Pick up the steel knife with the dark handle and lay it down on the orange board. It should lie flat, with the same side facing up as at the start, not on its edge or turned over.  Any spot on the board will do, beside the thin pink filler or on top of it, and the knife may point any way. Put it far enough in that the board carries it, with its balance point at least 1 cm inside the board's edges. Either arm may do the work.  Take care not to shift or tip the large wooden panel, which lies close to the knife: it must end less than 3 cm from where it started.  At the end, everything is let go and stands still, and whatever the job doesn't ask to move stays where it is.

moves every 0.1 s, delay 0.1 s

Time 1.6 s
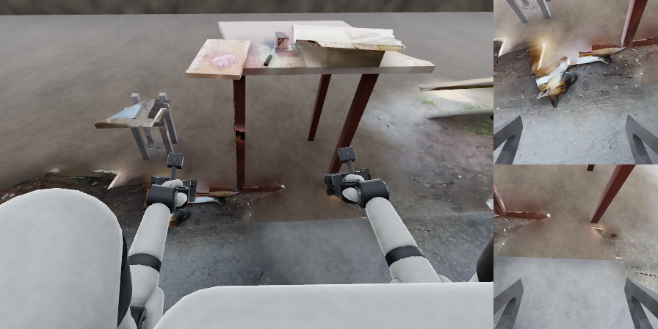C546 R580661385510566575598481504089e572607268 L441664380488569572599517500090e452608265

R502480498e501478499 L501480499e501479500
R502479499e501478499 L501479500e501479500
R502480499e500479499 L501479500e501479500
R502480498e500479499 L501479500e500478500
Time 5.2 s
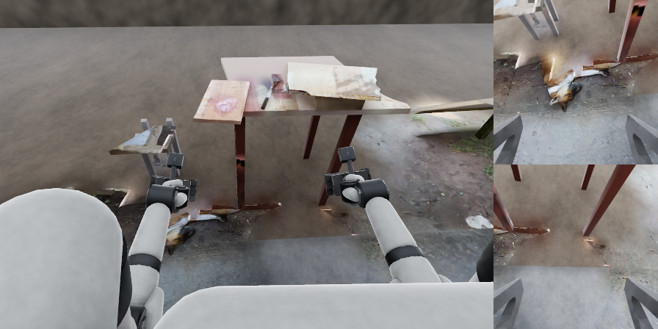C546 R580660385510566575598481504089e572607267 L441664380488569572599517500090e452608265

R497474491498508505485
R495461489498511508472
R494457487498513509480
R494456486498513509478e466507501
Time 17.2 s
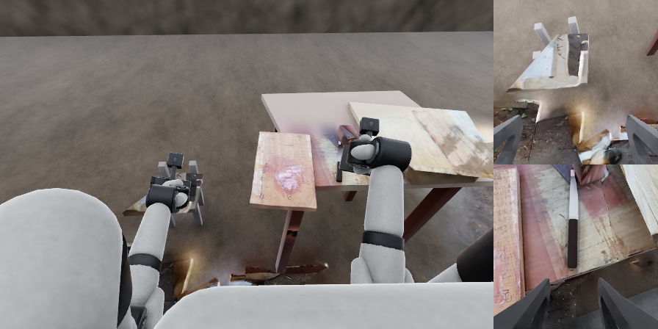C546 R577630375518574565596500473041e552610269 L441664380488569572599517500090e453608265

B517509500
B517509500
B517509500
B512507500
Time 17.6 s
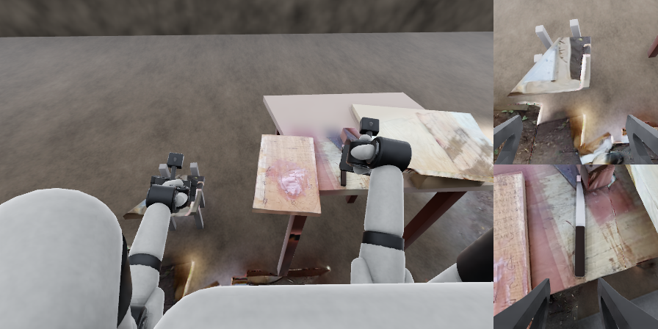C546 R577630375518574565596500473041e552610269 L441664380488569572599517500090e453608265

B508505500
hold
hold
hold
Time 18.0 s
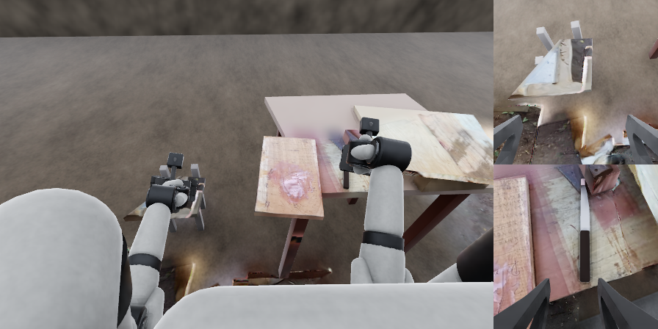C546 R577630375518574565596500473041e552610270 L441664380488569572599517500090e453608265

hold
R506510508498500501500
R511521517495500502500
R509516515496500501500
R508512516497500500500
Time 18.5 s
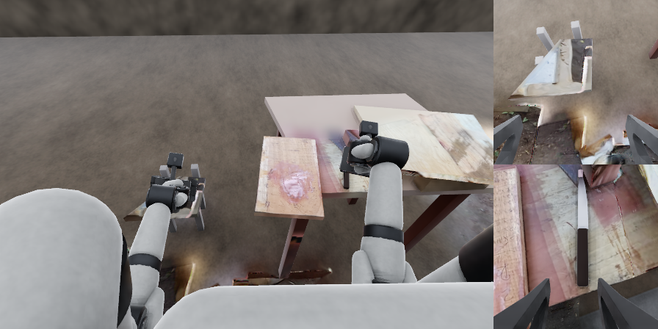C546 R579636378516577561596501473041e553608273 L441664380488569572599517500090e453608265

R510517518497500501500e498488519
R511521516496500501500e498487520
R505514513498500501500
R502510512498500501500
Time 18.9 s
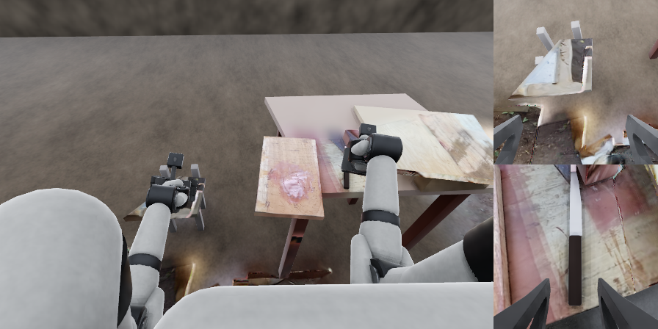C546 R583644383516581557596500473041e553604280 L441664380488569572599517500090e453608265

R504508509
R504508507499500501500
R503507506
R503506505499500500500
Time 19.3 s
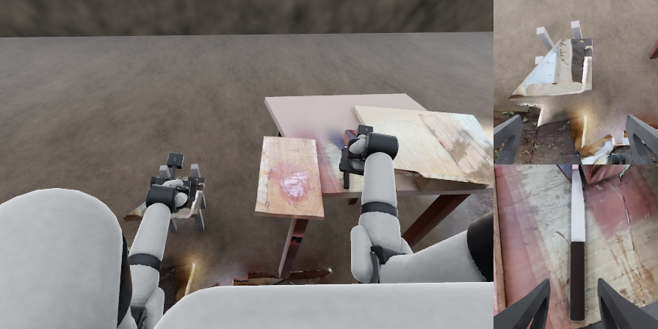C546 R584648386515582555596501472041e554601283 L441664380488569572599517500090e453608265

R503505505
R504505505499500500500
R504506504
R503503504
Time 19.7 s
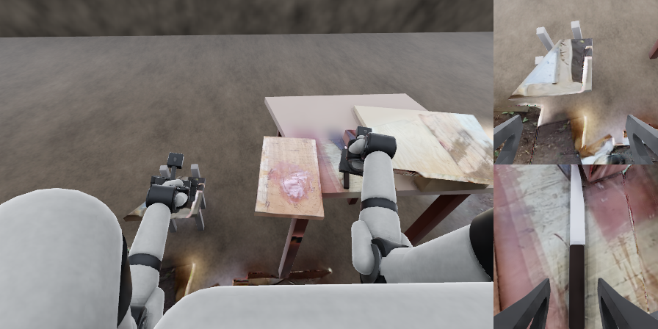C546 R584650388514583554596502472041e554600286 L441664380488569572599517500090e453608265

R502501502
hold
hold
hold
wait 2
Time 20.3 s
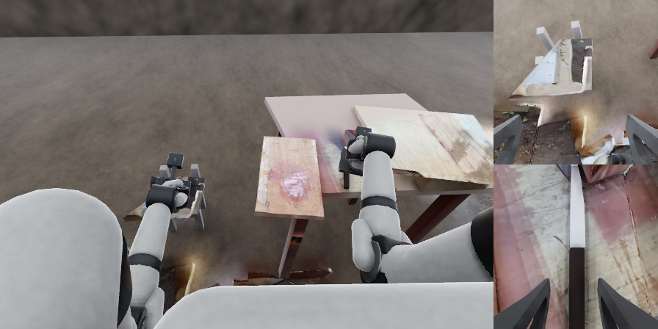C546 R585651388514583554596502472041e555599286 L441664380488569572599517500090e453608265

hold
R502504503499500500500
R503509506
R502511505
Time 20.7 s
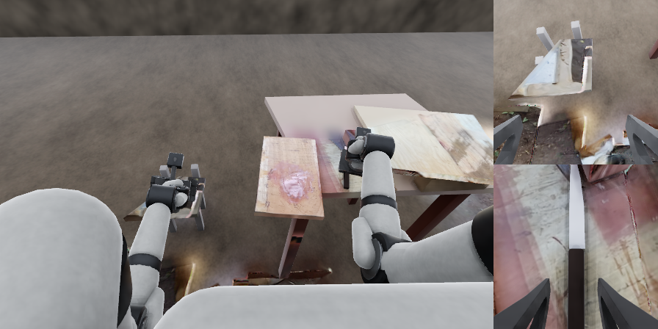C546 R585653389514583553596501472041e555598287 L441664380488569572599517500090e453608265

R501510503
R501509501
R501506500499500499500
R501504501
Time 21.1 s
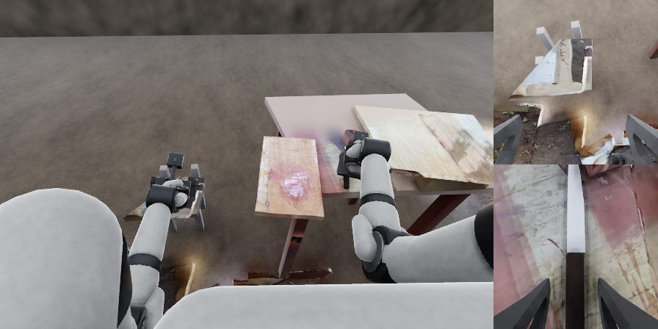C546 R585657390514584553596501472041e555597289 L441664380488569572599517500090e453608265

R501504501
R501506500
R501505499
R500503500
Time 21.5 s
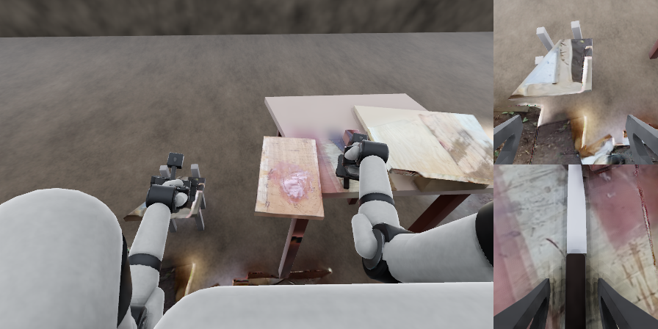C546 R585660390514584553596501473041e556596290 L441664380488569572599517500090e453608265

R501501501
R500501500500501500460
R501500500500501500460
R500500500500500500473
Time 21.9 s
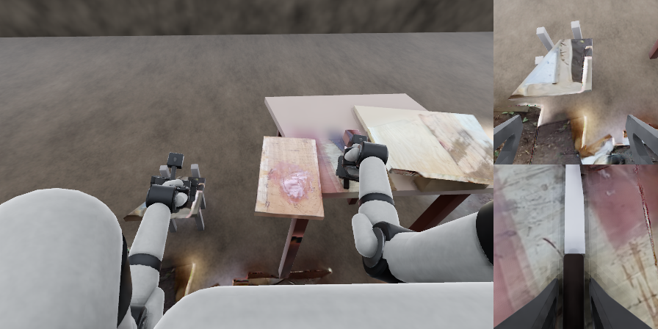C546 R586660391515584553596501472022e556596290 L441664380488569572599517500090e453608265

R500499499500500500483
R499499499500500500483
R498499500500500500483
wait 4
R500492500
R500484500
R500476500
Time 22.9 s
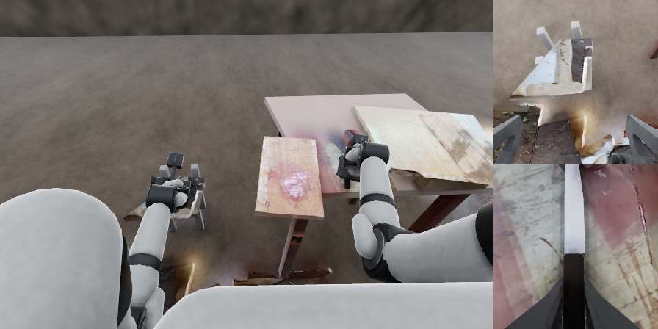C546 R587659390515584553596501472017e556596290 L441664380488569572599517500090e453608265

R500472502
R489477506500496500490
R477484510500492500490
R468489514500490500490
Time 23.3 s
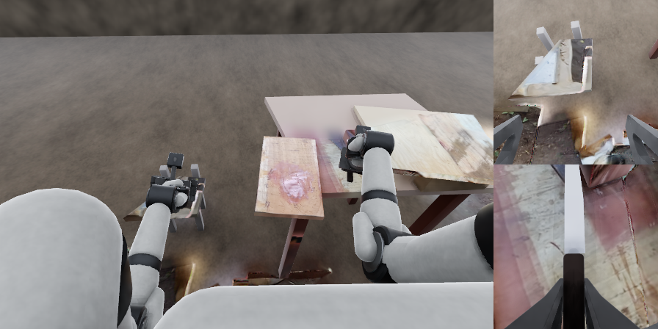C546 R584651391514584553597500474017e555596289 L441664380488569572599517500090e453608265

R467490517501490500490
R475492513500492500490
R474497511500491500490
R470499513500490500490
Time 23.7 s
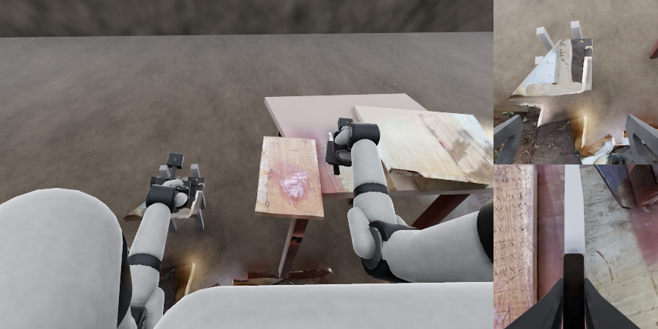C546 R572648396507584554599500486017e555595291 L441664380488569572599517500090e453608265

R472498513500491501490
R478497513501493500490
R479498513501493500490
R477500511500493500490
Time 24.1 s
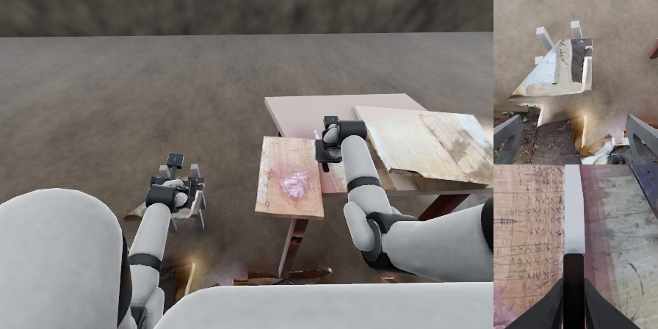C546 R563649399501584555600500497017e554592294 L441664380488569572599517500090e453608265

R482499510501494500490
R489496508501496500490
R491499505501497500490
R491502505501497500490
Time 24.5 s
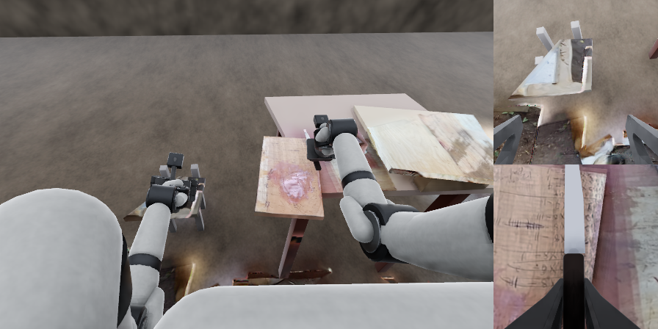C546 R558650402498584555600500503017e554589296 L441664380488569572599517500090e453608265

R489503505500496501490
R490501504500497500490
R491498506501497500490
R491500506501497500490
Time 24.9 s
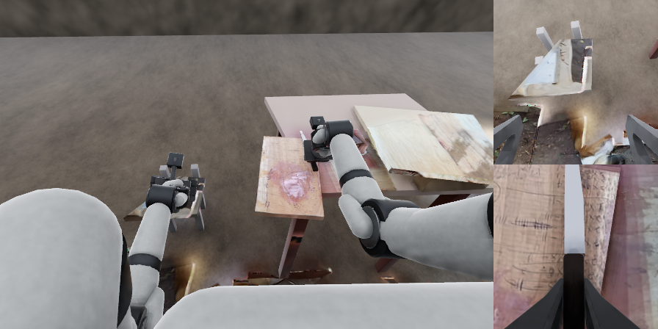C546 R555652403496584554600501506017e553588297 L441664380488569572599517500090e453608265

R492501504500497500490
R495499503
R496497504
R497496504
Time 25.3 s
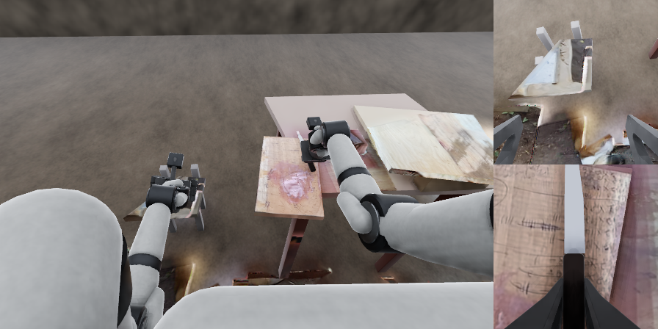C546 R553653403495584554600500508017e553586299 L441664380488569572599517500090e453608265

R497497502
R498497502
R498498501
R499498501
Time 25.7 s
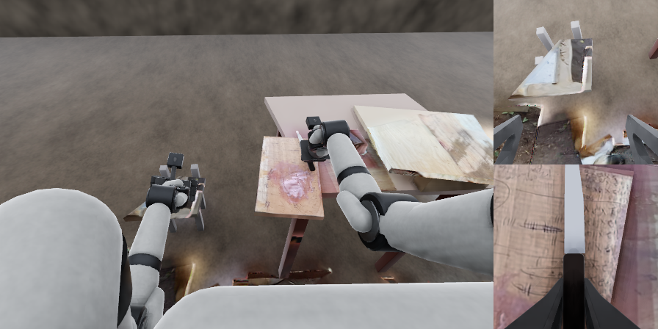C546 R553652404495584554600500509017e553586299 L441664380488569572599517500090e453608265

R499498501
R499498501
R499498501
R499498501
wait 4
R500503500
R500507500
R501509499
R501508499
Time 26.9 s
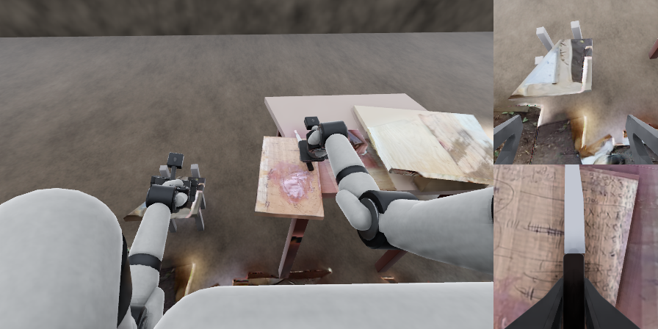C546 R552654404494583555599500510017e552585299 L441664380488569572599517500090e453608265

R503504499
R502502500
R501501499500500500525
R502501499500500500525
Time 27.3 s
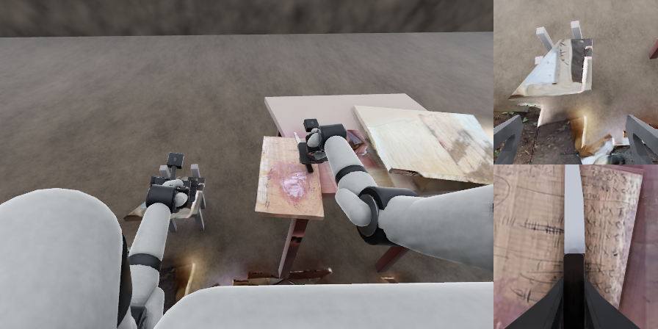C546 R552655405494583555599500510018e552584300 L441664380488569572599517500090e453608265

R502500498500501500521
R502499498499501500505
R502490497
R502482494
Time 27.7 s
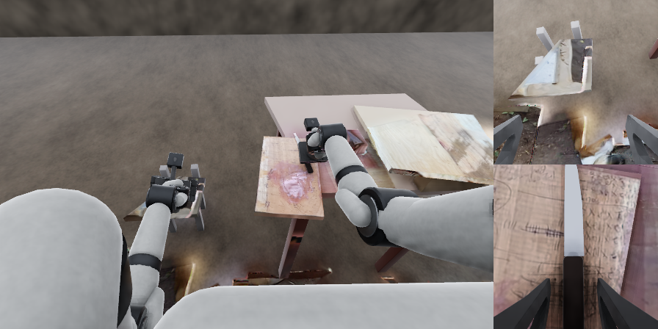C546 R552654405494583555599500510041e552585299 L441664380488569572599517500090e453608265

R502471491
R504470484
R505475475
R505478470
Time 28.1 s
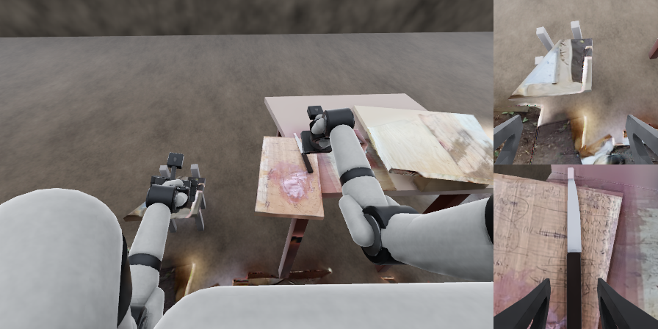C546 R552640402495583556600499510041e554590295 L441664380488569572599517500090e453608265

R502491479
R501502491
R500506495
R500504496
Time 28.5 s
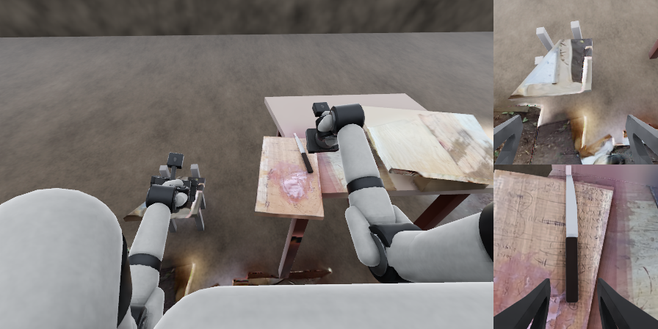C546 R553635397495582556600499510041e556595290 L441664380488569572599517500090e453608265

R500504496
R500504496
R500504496
R500503497
R500501498
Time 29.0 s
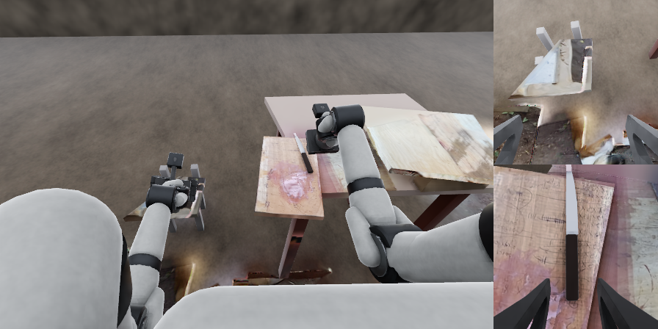C546 R553636396495583556600500510041e556595290 L441664380488569572599517500090e453608265

hold
hold
hold
hold
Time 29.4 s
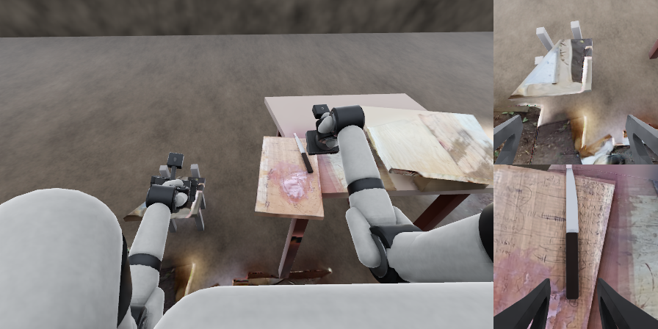C546 R553636396495583555600500510041e556595290 L441664380488569572599517500090e453608265

hold
hold
hold
hold
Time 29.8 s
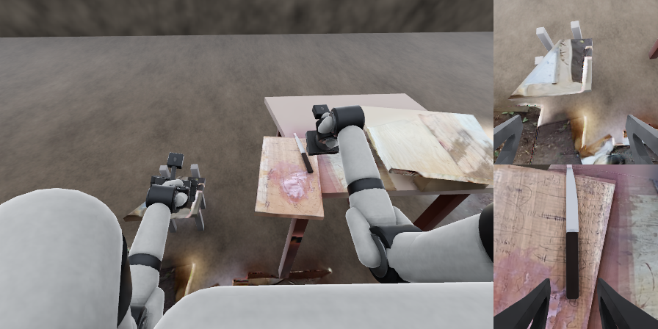C546 R553637396495583555600500510041e556595290 L441664380488569572599517500090e453608265

hold
hold
hold
hold
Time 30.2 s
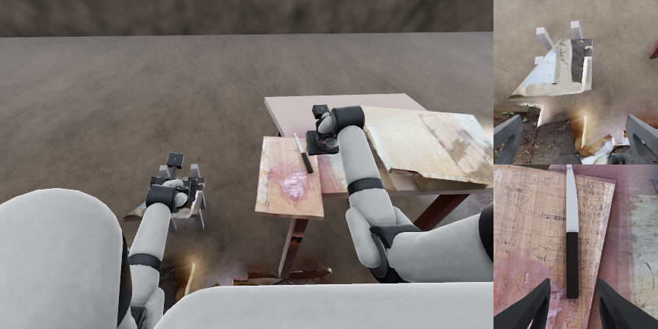C546 R553637396495583555600500510041e556595290 L441664380488569572599517500090e453608265

done
